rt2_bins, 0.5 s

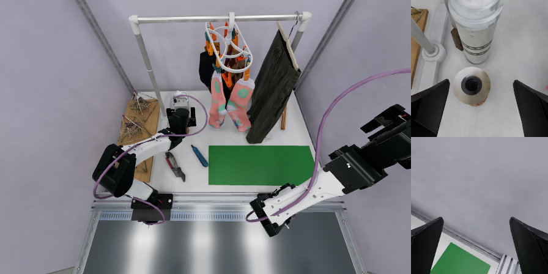R 107 -504 462, 47 -88 -6, -88 -47 0, 86. L 405 162 161, 93 7 -36, 6 -100 -3, 85. Camera -122 17 865, 49 3 -87, 0 -100 -3

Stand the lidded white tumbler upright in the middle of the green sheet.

0 128 128 128 128 128 128 0 140 127 125 129 127 133 0
